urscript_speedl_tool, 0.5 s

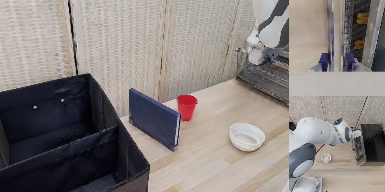R 509 352 920, 42 87 27, 73 -50 47, 32. Camera 560, 1 50 86, 100 -3 0

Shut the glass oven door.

speedl(in_tool([0.001, 0.065, 0.028, 0.00, 0.00, 0.00]), a=5)
rq_move(212)
